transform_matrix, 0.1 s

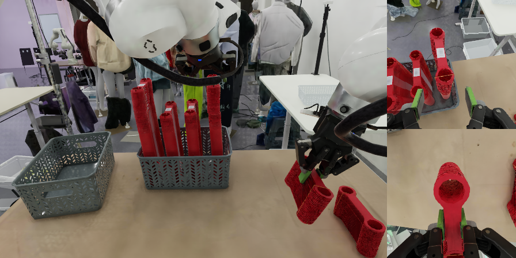R 403 -280 163, 7 29 -96, -7 -95 -29, 18. L 579 -65 364, 73 -15 -66, -18 -98 3, 63. Camera -40 -44 507, 90 5 -42, 3 -100 -5
right matrix: 0.995 -0.069 0.070 0.403 -0.087 -0.954 0.286 -0.280 0.047 -0.291 -0.956 0.163; gripper: 0.018
left matrix: 0.659 -0.178 0.731 0.579 -0.095 -0.983 -0.155 -0.065 0.746 0.033 -0.665 0.364; gripper: 0.063

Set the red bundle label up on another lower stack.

right matrix: 0.989 -0.083 0.126 0.401 -0.135 -0.857 0.498 -0.238 0.066 -0.509 -0.858 0.190; gripper: 0.001
left matrix: 0.792 -0.134 0.596 0.541 -0.019 -0.981 -0.195 -0.035 0.610 0.143 -0.779 0.362; gripper: 0.062
